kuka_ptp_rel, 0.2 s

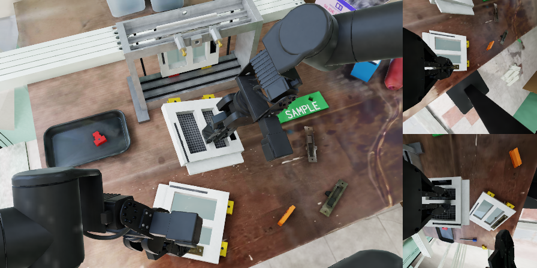R joints -116 -38 137 -98 17 -28 23, 455 -78 117, 12 38 -92, -5 92 38, 16. L joints -113 43 -134 -132 44 24 -32, 255 54 86, -23 -38 -89, -86 51 0, 5. Camera 155 50 783, 42 -15 -89, -34 -94 0

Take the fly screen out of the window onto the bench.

R: PTP_REL {A1 0.83, A2 5.03, A3 -0.28, A4 5.96, A5 4.79, A6 -6.64, A7 -3.05}
R: GRIP(0.0)
L: GRIP(4.6)
